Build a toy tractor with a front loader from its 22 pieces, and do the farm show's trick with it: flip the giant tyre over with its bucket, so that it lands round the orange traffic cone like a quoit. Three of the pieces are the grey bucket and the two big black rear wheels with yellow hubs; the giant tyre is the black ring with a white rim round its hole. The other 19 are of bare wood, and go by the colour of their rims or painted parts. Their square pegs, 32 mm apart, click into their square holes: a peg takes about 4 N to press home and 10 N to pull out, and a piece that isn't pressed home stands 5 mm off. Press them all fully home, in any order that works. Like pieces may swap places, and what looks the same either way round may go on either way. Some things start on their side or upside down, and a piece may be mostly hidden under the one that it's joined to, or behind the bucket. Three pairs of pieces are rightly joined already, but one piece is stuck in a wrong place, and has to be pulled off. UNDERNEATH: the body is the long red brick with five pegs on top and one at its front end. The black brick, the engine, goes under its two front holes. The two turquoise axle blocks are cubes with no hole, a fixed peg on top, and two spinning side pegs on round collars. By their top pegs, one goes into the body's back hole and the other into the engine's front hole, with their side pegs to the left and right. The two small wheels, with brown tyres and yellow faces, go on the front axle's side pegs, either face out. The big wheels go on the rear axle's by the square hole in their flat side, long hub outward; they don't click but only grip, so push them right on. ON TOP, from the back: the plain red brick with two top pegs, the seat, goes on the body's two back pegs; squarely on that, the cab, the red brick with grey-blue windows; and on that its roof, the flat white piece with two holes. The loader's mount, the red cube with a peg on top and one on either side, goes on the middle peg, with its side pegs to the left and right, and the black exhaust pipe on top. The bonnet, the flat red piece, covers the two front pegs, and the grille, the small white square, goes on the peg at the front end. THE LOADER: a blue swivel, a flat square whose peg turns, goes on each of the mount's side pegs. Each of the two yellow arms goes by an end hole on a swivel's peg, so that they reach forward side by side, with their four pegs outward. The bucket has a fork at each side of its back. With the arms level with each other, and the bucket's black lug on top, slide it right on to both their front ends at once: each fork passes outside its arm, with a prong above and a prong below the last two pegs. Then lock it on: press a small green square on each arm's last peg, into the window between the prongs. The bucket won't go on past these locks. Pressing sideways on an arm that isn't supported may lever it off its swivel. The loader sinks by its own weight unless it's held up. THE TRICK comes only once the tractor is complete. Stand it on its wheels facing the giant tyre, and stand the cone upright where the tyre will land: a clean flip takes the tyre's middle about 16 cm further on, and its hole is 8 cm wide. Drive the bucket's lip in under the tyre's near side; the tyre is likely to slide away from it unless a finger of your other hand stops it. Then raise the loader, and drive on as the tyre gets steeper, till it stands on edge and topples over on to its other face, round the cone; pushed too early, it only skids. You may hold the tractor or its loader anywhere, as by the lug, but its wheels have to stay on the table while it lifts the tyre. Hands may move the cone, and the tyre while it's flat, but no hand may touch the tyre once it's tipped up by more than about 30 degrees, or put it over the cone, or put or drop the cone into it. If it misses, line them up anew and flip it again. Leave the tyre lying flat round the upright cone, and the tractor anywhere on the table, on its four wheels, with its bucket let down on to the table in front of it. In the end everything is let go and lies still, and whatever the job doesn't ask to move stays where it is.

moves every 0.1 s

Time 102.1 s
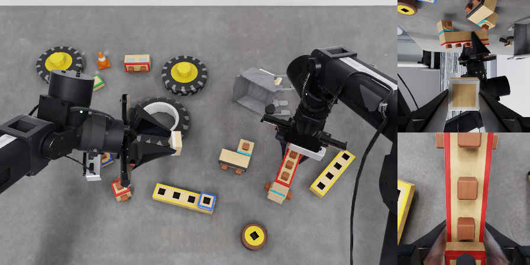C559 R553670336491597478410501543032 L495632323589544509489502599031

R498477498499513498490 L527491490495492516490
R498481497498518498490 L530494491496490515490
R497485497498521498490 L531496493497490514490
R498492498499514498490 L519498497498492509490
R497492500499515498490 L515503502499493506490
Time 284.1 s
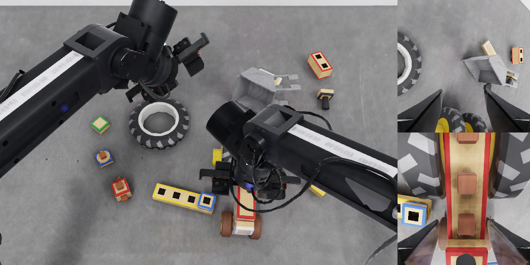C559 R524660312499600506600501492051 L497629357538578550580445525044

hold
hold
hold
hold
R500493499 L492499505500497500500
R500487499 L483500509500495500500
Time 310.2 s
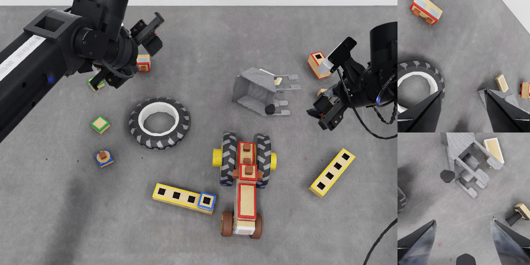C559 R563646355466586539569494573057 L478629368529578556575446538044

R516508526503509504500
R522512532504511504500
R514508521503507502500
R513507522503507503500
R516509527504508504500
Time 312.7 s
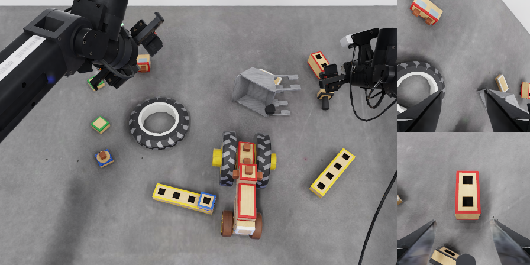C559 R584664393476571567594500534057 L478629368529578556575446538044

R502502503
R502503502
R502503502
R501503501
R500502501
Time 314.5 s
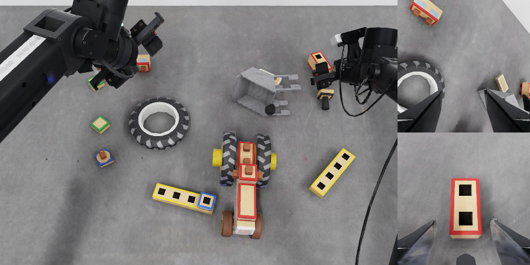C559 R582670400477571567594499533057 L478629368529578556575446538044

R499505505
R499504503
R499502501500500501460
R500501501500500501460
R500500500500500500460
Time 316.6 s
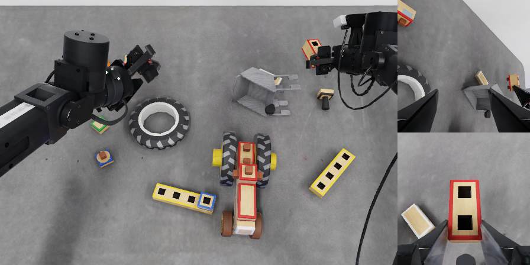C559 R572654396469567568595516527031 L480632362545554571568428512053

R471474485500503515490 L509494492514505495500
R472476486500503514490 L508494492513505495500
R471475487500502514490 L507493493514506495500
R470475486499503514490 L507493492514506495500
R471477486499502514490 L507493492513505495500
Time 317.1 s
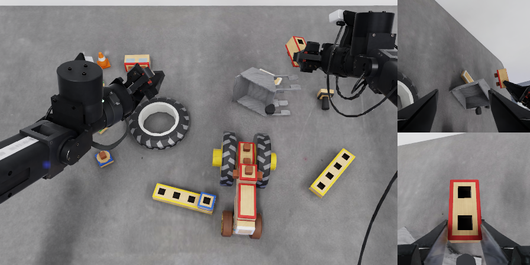C559 R558646388459562567590537521031 L482633358553537576563422494053

R470478486499502514490 L508493493514505495500
R470479485498502515490 L509493492514505495500
R472480486498502514490 L508493492513505496500
R471480486497502514490 L508494493513505496500
R470480485497502514490 L508495493513505496500
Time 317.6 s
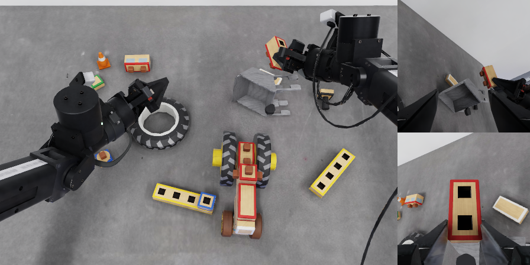C559 R545640381449556565582555516031 L485632356559521578557421478053

R472481486497501513490 L508496493512505497500
R471481486497501514490 L508495494513505497500
R470482485496501515490 L508495494514505497500
R472483486496500513490 L508495494512505497500
R472483486496500513490 L510493496513505496500
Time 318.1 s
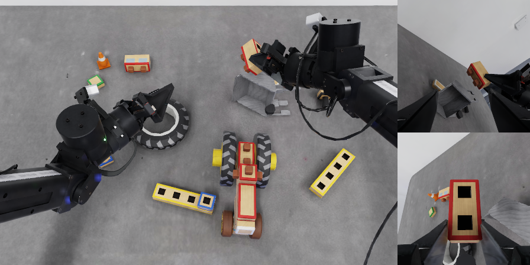C559 R530634373438550561567574508031 L488632354565503576550423460053

R471483484495500514490 L512493499514505496500
R474484486496500512490 L510495499513504497500
R473484486495500513490 L506494498522501514500
R471485485493500514490 L503493497532498530500
R476486487495499512490 L502496497528498528500
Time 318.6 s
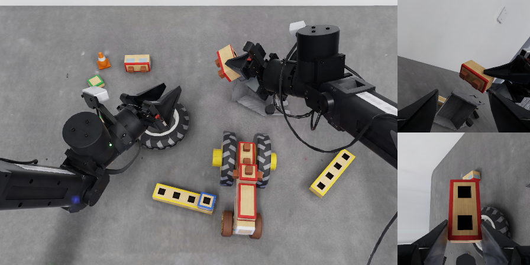C559 R516631365429543555551586499031 L491631355567492574561449439053

R478487488495499511490 L502497497528498529500
R480488489494499511490 L502497497528497529500
R480488489494499510490 L501498498527497528500
R486489493497499507490 L501498498519498519500
R489491495498499507490 L501498498518498518500
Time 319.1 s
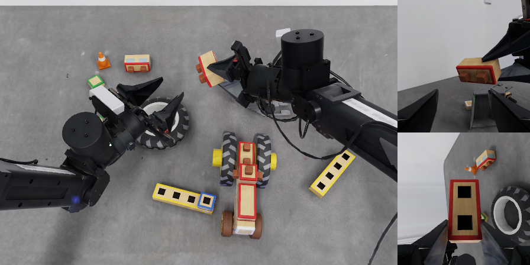C559 R508629361423539550540591490031 L491631355567490573573496432053

R490492495497499507490 L501499498518498519500
R489493494497499507490 L501499498517498519500
R491494496498499506490 L502499498515498516500
R492494497498499505490 L502500498513499514500
R493494497498499504490 L501500498512499512500
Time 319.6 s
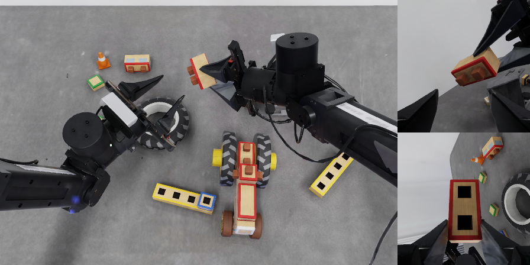C559 R504628358419535547531594484031 L491630354568490573571534439053

R495496498 L501499498523497525500
R498496500 L501500498535495538500
R499496501 L501501498541494545500
R499495501 L501500498543494547500
R499495501 L503500500528496530500
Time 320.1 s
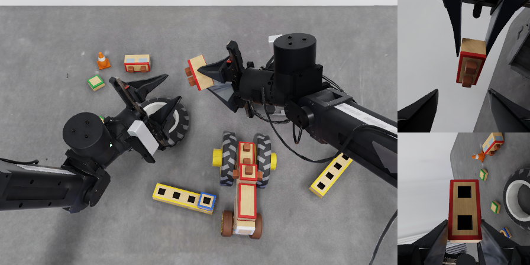C559 R503628358418535546530594482031 L491629354568489572537590478053

R499496501 L505500502512499513500
R499496501 L504500502503500503500
R499497501 L502501500
R500498500 L501502499
hold
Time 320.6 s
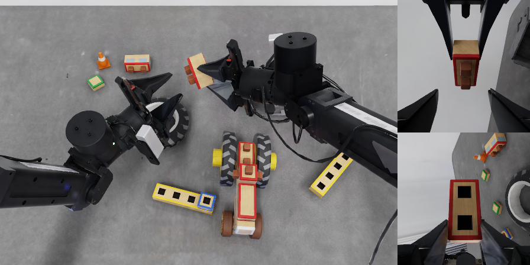C559 R503627358418534546530594483031 L492629355569489572531594485053

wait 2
L507500507
L513499514
L509500511
L508501509
L510500510
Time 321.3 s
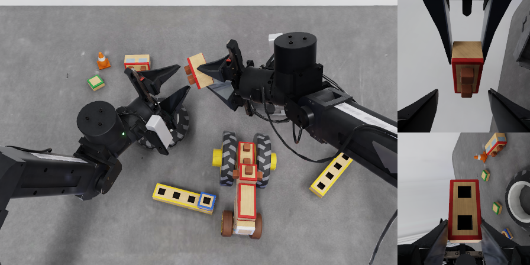C559 R503627358418534546530594484031 L496628360569488572531594485053

L510500511
L508501509
L506501506
L505501505
L505501506
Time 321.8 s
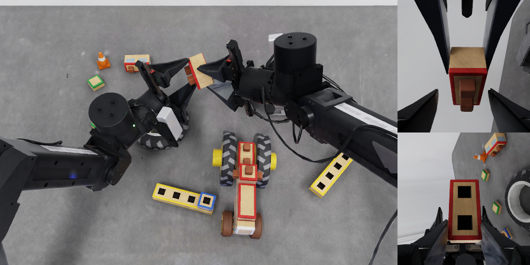C559 R503627358418534546530594484031 L500628363569489572531594485053

L505501506
L506500506
L505500505
L502501503499501500460
L501502501499501500460
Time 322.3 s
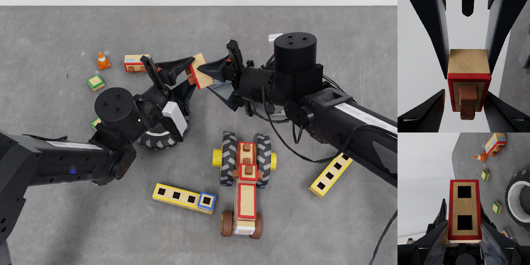C559 R503627358418534546530594484031 L502628365569489572531594485035

L501502500499501500461
L500500500500500500469
L500500500500500500469
L500500500500500500469
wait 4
R500501500500500500522
R500500500500500500522
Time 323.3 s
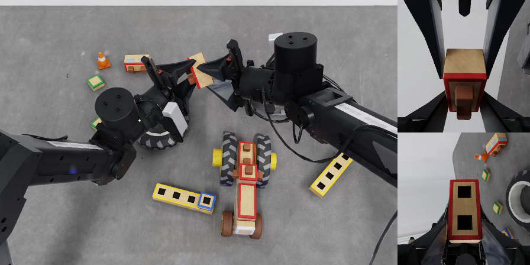C559 R503627358418534546530594484034 L502628365569489571531594484031

R500500500500500500517
hold
hold
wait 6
R505498497
R511496494
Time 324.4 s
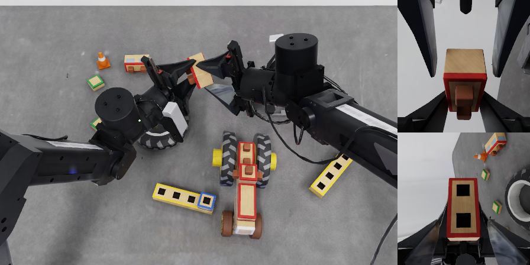C559 R504627357418534546530594484051 L502628365569489571531594484031

R517493490
R520493488
R527494493499502500500
R533496500499505500500
R533497503499506499500
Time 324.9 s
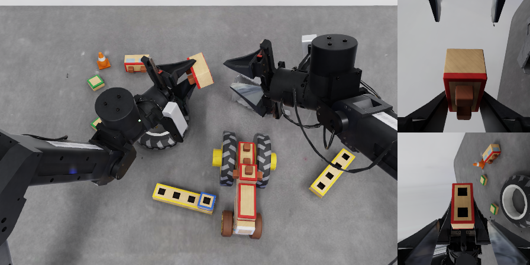C559 R517623355421533551528594483051 L502628365569489571531594484031

R530500509499506499500
R529503515499507500500
R530505519499507500500
R529506523500508500500 L502500499498500504490
R527505525500508500500 L503500498497499509490
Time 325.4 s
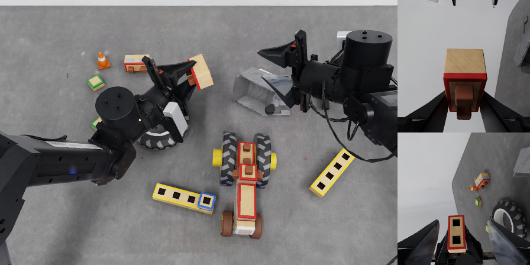C559 R532624364428534561526594478051 L502629365569493572527595482031

R526504527500508500500 L504499497497498512490
R525505528500509500500 L505499496497498513490
R525506529500511501500 L508501494497498514490
R522506526500510501500 L507501495497499513490
R512503515500506501500 L508501493497499516490
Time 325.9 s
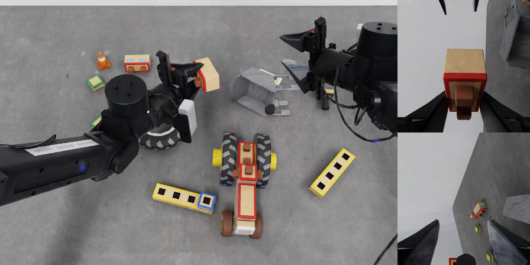C559 R544627376438534571523594475051 L506629363567511573508597478031

R503501505 L511501491497500519490
R499500502 L511501490497500521490
L511502489496501521490
L511503489497502521490
L511503488497503521490
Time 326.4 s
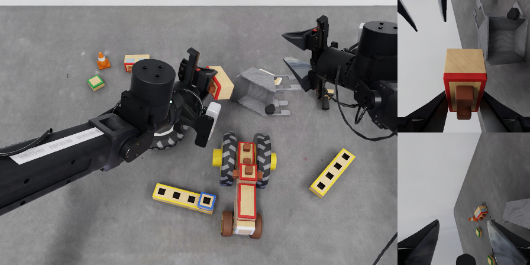C559 R544627376438533571522594475051 L511630359561536571477593473031

L510503488498504522490
L510503488498504522490
L510504488498505522490
L509506488498506522490
L509506487498506521490
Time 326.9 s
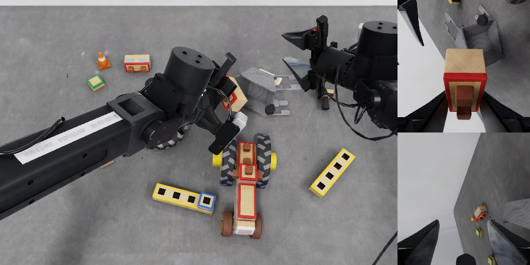C559 R544627377438533571522594475051 L517630353550557565445579473031

L509506487498506521490
L509506487498507521490
L509507487498508521490
L508507487498508521490
L507507487499509521490
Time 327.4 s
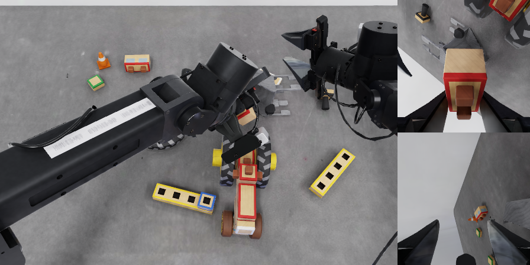C559 R544627377438533571522594475051 L522632348538571560423560478031

L506507486499509521490
L506508487499509520490
L506509486498510520490
L505509486498510521490
L503510486498510521490
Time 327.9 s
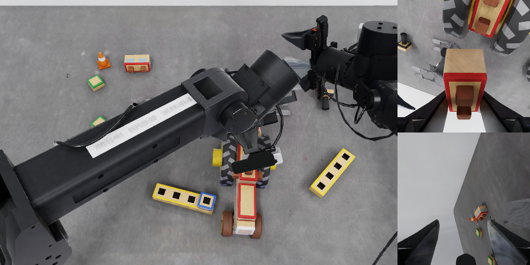C559 R544627377438533571522594475051 L527635342521582554405530492031

L502512486498511521490
L501513486498510519490
L499512487499509516490
L498510490499508513490
L499506494499505509490
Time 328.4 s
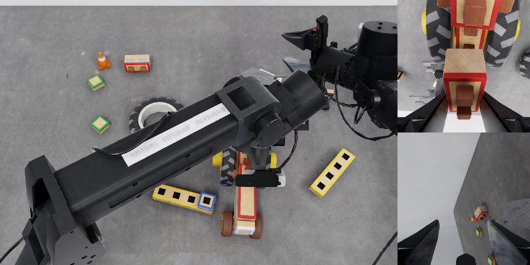C559 R544627377438533571522594475051 L528640337509586551400509504031

L499506495499503506490
L497507495499502504490
L498508494500502504490
L499506494500502503490
L499502496
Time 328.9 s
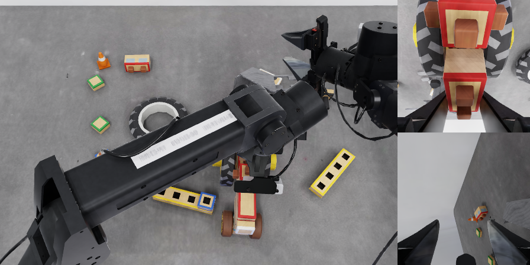C559 R544627377438533571522594475051 L527644335505587549400502506031

L500500497
L500499498
L499498498
L499498498
L499498499
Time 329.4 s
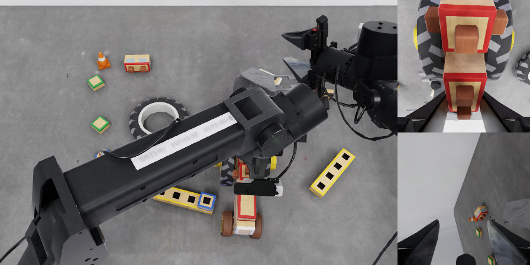C559 R544627377438533571522594475051 L528644335505587550400502506031

L499498499
L499498499
hold
hold
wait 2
L500502498
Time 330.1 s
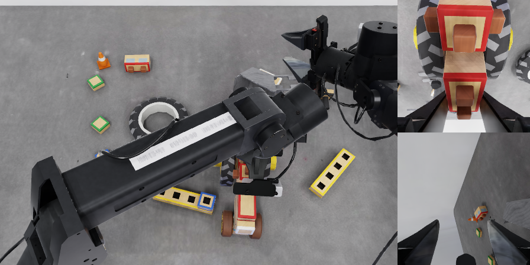C559 R544627377438533571522594475051 L527644334505587550400502507031

L500504495500501501490
L501503496
L502501497
L502499497
L501499498
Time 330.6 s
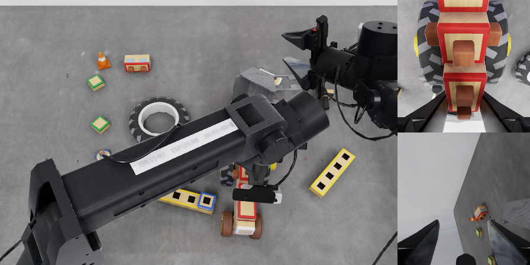C559 R544627377438533571522594475051 L527645332504587550400500509031

hold
hold
hold
L501501501499499498490
L502501503
L502501500
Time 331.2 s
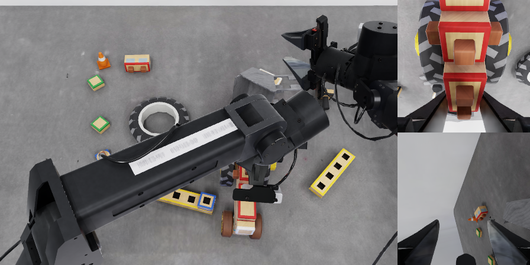C559 R544627377438533571522594475051 L528644332505587550400501508031

L502501497
L501503497
L501504499
L501504499
L501504499
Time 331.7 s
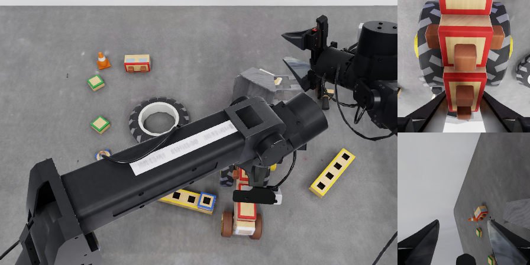C559 R544627377438533571522594475051 L528646332505587550400501508031

L501503500
L500501500
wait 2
L499508497498500501490
L498516494496501502490
L496521492494501503490
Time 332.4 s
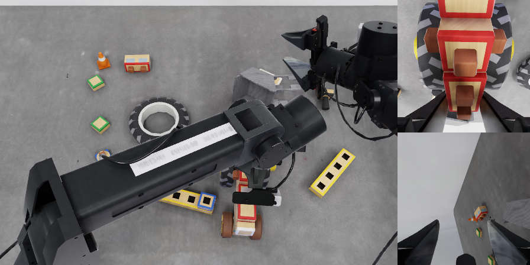C559 R544627377438533571522594475051 L528647332506587550400502508031

L496525491492501505490
L496525490492501505490
L496523490492501505490
L496522490492501504490
L498514494495501502490
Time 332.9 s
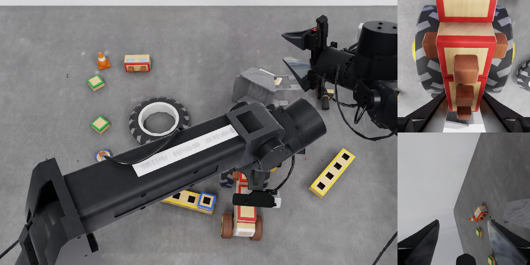C559 R544627377438533571522594475051 L528648331505587549400501508031

L501506497498501500490
L502502499499501500490
L503498501500500499490
L502499500
L502500500
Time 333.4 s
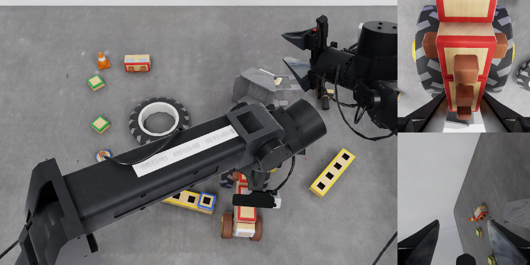C559 R544627377438533571522594475051 L528648331505587549400501508031

L502500501
L502500500
L502500500
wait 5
L501500500500500499521
L501500500500500499521
L501500500500500500517
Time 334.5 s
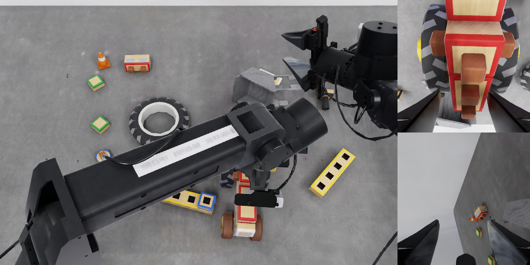C559 R544627377438533571522594475051 L529648331507587549400504508049

L497500500
L497501500
L497503500
L498502500
L499502500
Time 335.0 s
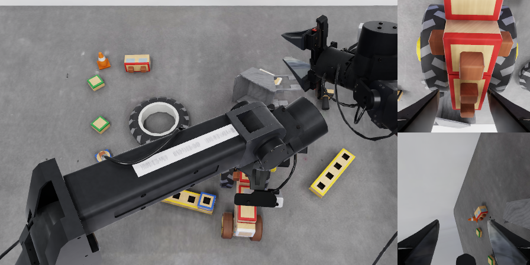C559 R544627377438533571522594475051 L528648331506587549400503508051

hold
hold
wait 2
L500494496
L499488493
L499483491
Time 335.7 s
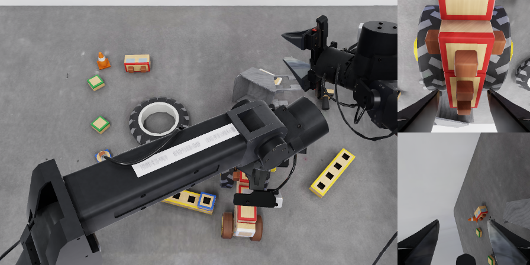C559 R544627377438533571522594475051 L528646330504587549400501508051

L499480490
L494471489501497497537
L489464489501495495537
L479470501503490491522
L472482513504486488505
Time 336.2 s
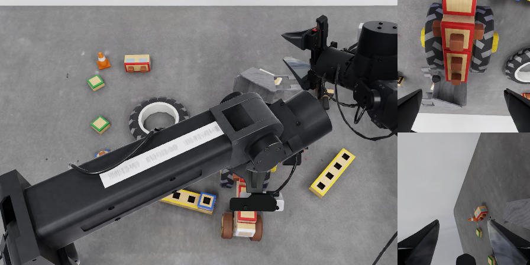C559 R544627377438533571522594475051 L523635326507586551400507501086

L470493524505485487500
L472498528505485486500
L481498521505489488500
L483499522505491489500
L480501524505490488500
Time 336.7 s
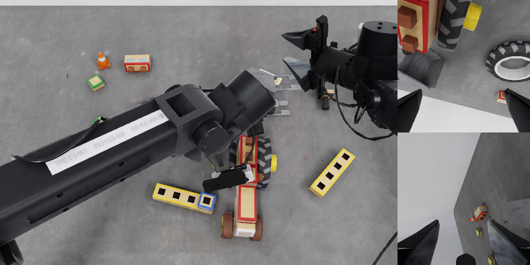C559 R544627377438533571522594475051 L510636336508582557403520484087

L480502524505490488500
L480502526505490488500
L482504526506491488500
L480504527506490488500
L480504528507490488500
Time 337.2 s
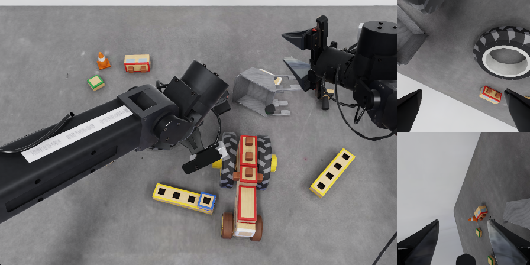C559 R544627377438533571522594475051 L497641350508576564412536468087

L480505528507491488500
L480505529507491488500
L490500519505495491500
L491500519506495492500
L486505523506493491500
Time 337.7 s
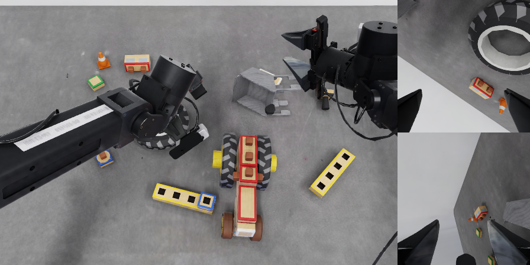C559 R544627377438533571522594475051 L488646360508571570421547461087

L482509528507492490500
L487504520505494492500
L490503520505495492500
L487506525507494491500
L483511529507492491500
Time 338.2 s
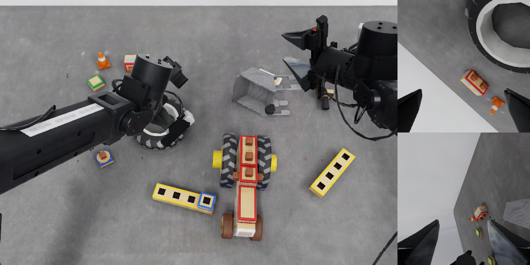C559 R544627377438533571522594475051 L480651369507566575429556457087

L480511530508491491500
L483510530509492490500
L485509528508493491500
L493502518505483474500
L500495508503472457500
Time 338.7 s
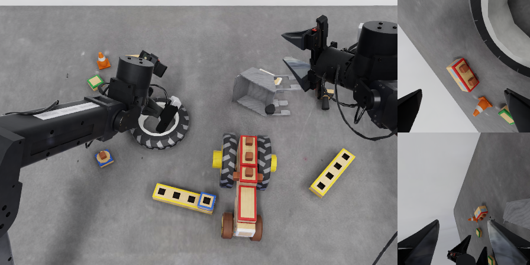C559 R544627377438533571522594475051 L470659381502559580455572447087

L504492504502466447500
L504493503502464444500
L504494503501463444500
L503493503501463444500
L503494503501463444500
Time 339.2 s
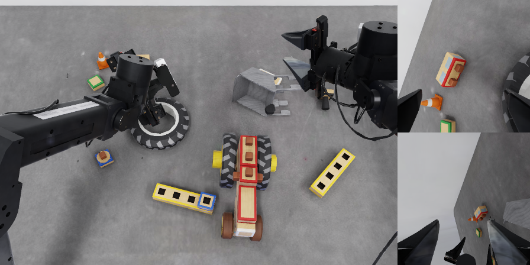C559 R544627377438533571522594475051 L470658381501558581542573446087

L503495503501463444500
L502494503501463443500
L502494503501463443500
L497498510503474461500
L492502517505486480500
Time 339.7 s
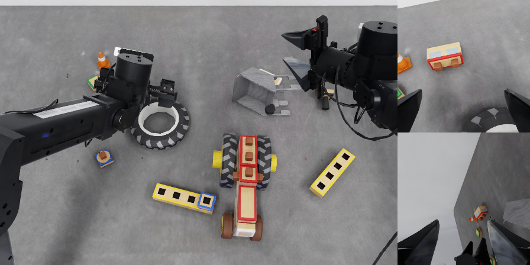C559 R544627377438533571522594475051 L469660382501558581599512490087

L488508525507491490500
L488508528508493492500
L489504525508494493500
L493501522507495495500
L496500519507497495500
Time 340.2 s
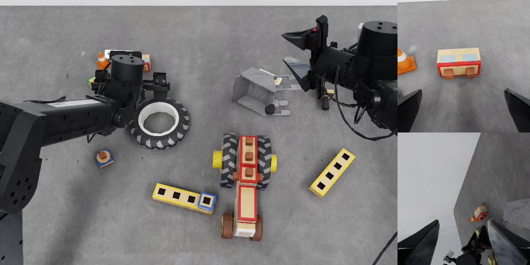C559 R544627377438533571522594475051 L464667390498554584600505500087

L497500516506497496500
L496499514505497497500
L498496512505498497500
L498496511504498498500
L498497511503499498500
